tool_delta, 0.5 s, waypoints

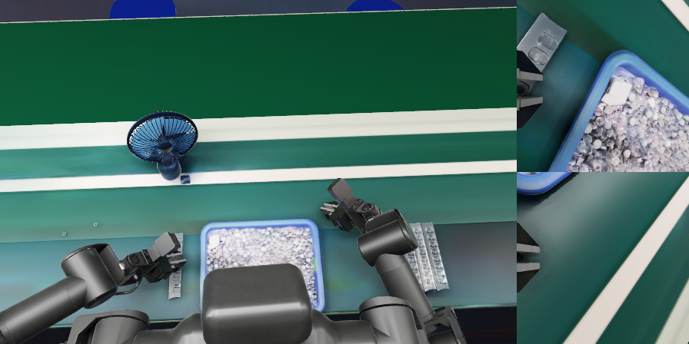R 214 1193 378, -43 81 40, 68 0 73, 11. L -220 1184 225, 47 84 28, 52 -1 -85, 17. Camera 1214, 1 92 39, 100 -1 0

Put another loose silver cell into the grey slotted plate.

R584434511514501481495 L500483478507500491522
